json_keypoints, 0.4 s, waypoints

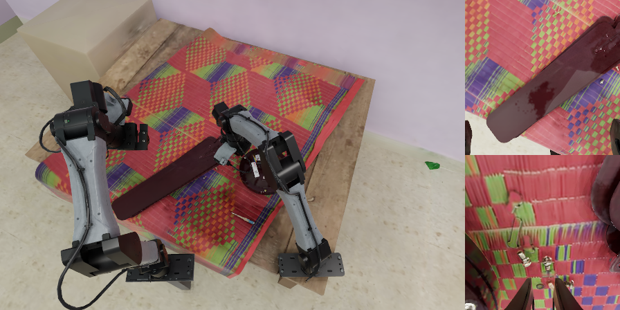R 415 -19 41, 12 -10 -99, 64 77 0, 16. L 281 286 325, 48 0 -87, -1 -100 -1, 98. Camera -149 -10 923, 53 1 -85, -1 -100 -2
{"right": {"points": [400.6, -7.9, 159.9, 403.2, -33.5, 41.3, 426.6, -5.5, 41.4]}, "left": {"points": [222.7, 285.7, 430.5, 280.3, 227.1, 324.9, 281.3, 345.3, 326.1]}}

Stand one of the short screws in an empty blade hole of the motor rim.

{"right": {"points": [400.3, -3.5, 155.0, 403.7, -30.9, 36.8, 426.5, -2.4, 36.5]}}
